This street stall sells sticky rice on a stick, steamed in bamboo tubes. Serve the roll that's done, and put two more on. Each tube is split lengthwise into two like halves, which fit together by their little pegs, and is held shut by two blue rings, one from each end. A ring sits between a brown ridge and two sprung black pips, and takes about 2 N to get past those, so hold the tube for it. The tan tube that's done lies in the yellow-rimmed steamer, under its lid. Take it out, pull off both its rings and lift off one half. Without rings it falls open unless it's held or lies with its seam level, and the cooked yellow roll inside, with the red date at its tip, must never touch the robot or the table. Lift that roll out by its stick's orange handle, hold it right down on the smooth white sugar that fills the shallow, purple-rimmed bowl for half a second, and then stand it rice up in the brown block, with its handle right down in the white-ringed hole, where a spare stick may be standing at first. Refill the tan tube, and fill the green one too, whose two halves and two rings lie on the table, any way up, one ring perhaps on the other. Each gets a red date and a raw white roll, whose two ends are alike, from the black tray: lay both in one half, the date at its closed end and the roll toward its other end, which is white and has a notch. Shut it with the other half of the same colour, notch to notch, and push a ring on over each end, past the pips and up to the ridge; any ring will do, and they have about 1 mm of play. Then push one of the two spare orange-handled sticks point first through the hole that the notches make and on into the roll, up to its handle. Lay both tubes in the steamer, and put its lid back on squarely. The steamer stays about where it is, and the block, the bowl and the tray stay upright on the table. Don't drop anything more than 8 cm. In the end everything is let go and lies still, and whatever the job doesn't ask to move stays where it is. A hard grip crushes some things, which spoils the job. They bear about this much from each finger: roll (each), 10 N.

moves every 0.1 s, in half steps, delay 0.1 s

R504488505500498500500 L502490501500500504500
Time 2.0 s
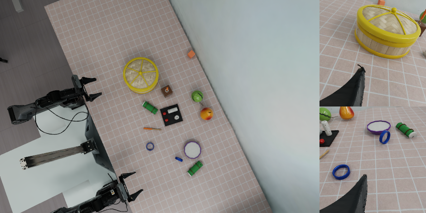C583 R475772174585538537538506408100 L412769308586537535545477414100

R507476508498496499500 L502480501499502511500
R518444523498492495500 L513448505497502523492
R529414535498488490500 L525424508492504532492
R548388556501482485491 L555402519491506543480
R560378571504480484491 L578398529491508552483
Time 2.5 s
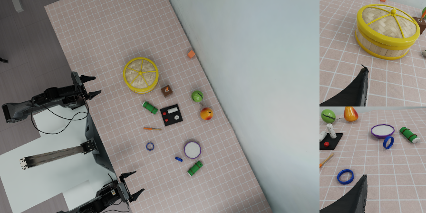C583 R478764177583539541542505409098 L414760309581548534548480414088

R571378588505478482484 L607416541490510558475
R579384601506478483488 L624436548488512559482
R583400614506478485484 L637472552486512558478
R585412624506478485489 L643498553487512556485
R582432634507478486485 L642532553486512554489
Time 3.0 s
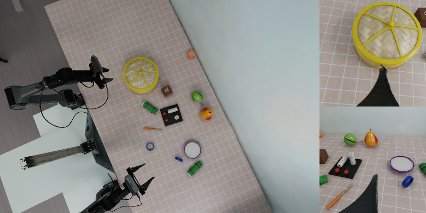C583 R494741199577531555557503418071 L442743320555581523546494412046

R579444640508478484489 L637554552485512551495
R574462646508478484485 L618570542486512545500
R569474650508478484490 L602578534488510541500
R559496656507478486486 L568566521489508530500
R552504657509478487490 L544550511492506520500
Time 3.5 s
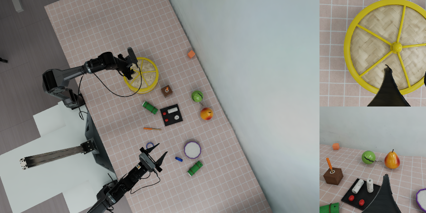C583 R510737230570524567569501428046 L467757330528595512542500409041

R539520657509478487487 L520526501496504512500
R532530656511478488491 L508510497497502505500
R519544651511478488493 L503504495
R511554649511478488500 L503504495
R498566643510480489500 L501504494
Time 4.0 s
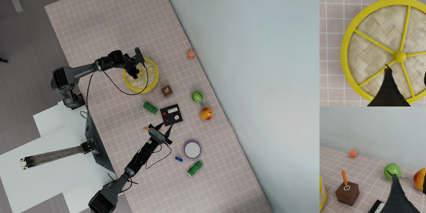C583 R517748262560518578579500439031 L470760331525596511541500409041

R490574639510480489500 L501504494
R477582628512480490500 L501504494
R472588620512480490500 L502504496
R465586603512482490500
R462582591512482490500
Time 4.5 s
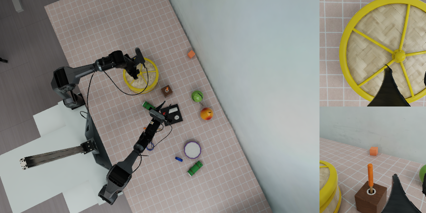C583 R514770288550512586587501450031 L470760331524597510540500408041

R467558564509486491500
R475534544508490493500
R485508524505494494500
R493492514505496494500
R495486509505496494500
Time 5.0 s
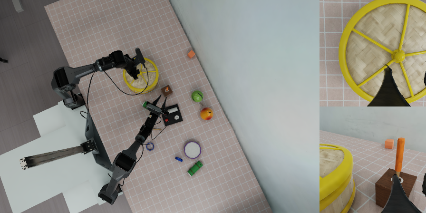C583 R509780296545509589589501455031 L470760331524597510540500408041

R495486506505498496500
R495488504505498496500
R497490505
R497490505
R496494503
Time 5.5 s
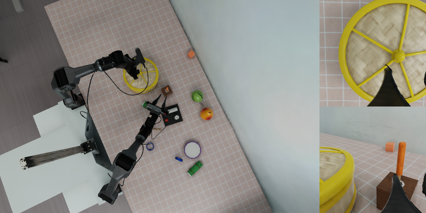C583 R509779296544507589590500455031 L470760331524597510540500408041

hold
hold
hold
hold
R506502510 L504508500
R512504520498500504500 L508518502501498498500
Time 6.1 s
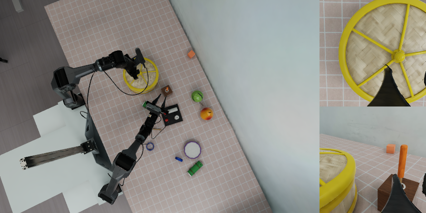C583 R509778297544506590590500456031 L470761331524597510540500408041

R523504539 L513538505
R530506551 L516556508
R528508550 L516564508
R525510544497502505500 L516564508
R516510531 L514552507
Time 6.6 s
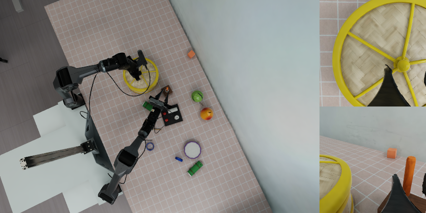C583 R514778306544505590590499456031 L472770331524597510540500408041

R509510518 L511542505
R505510507 L506528505
R505508503 L504520505
R504506500 L503514504
R504506500 L501510503
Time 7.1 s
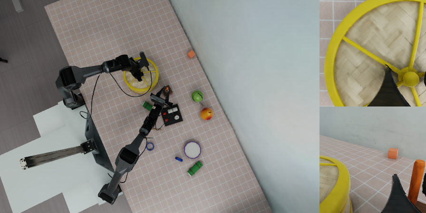C583 R515779309544505590590499456031 L474775332524597510540500408041

R504504500497500505469 L499508502
R504504500498500504469 L499508502
R503504499498502504485 L499508502
R503504499499500502492 L499504502
R503504499499500502492 L499504502
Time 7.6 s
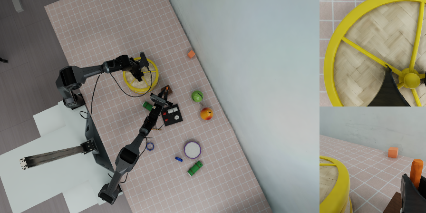C583 R515779309544506590590500456010 L474775332524596510540500408041

R501502498499500502492 L499504502
R501496498 L499504502502498501460
R501488498 L499504502502500501460
R501480498 L495504504501500503474
R498472499 L494506504500500504481
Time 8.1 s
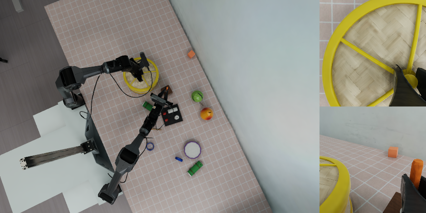C583 R515779309544508589590501456010 L475775331526596511540499409019

R498458499 L494506504500500504481
R499444497 L495504502500500504481
R499432497 L495504502
R497426496 L495504502
R496438498 L495498502
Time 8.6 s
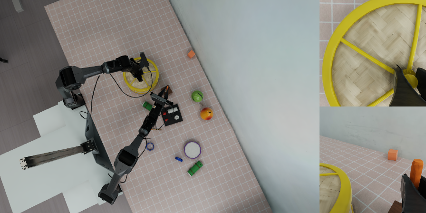C583 R515772309544509589590501456010 L475775331526596511540499409019

R498448499 L496492500
R498464499 L496482500
R500472500 L496472500
R500474500505500496492 L497454501
R500474500505500496492 L500438500501504498490
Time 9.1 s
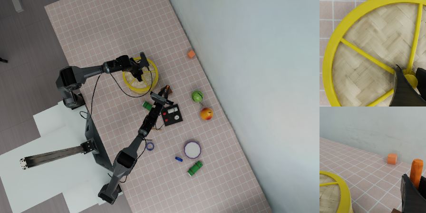C583 R515768309544510589590501456010 L473774331522597510540501408019

R498474499505500496492 L504436500503504495490
R500474500506500496492 L509438500503502490490
R500478500505500496492 L511450501503502490490
R500482500 L511456501503502490490
R500488500 L511460501504502488490
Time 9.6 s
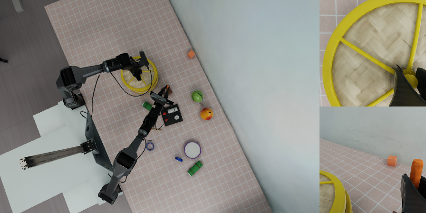C583 R515767309544509589590501456010 L472770331519598509540501408019

R500492500 L511462501504502488490
R500496500 L511464501504502488490
L511464501504502488490
L511466501503502490490
L509472500502500492490
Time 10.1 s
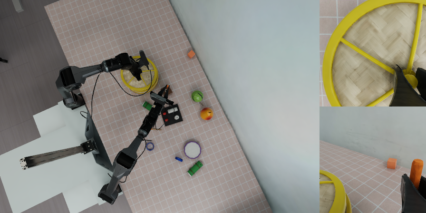C583 R515765309544507589590500456010 L473768331521597510539501408019

L504484500
L501494498
hold
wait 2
R504496493494502495492 L499492506
R510492485489502490492 L498482513501496498490
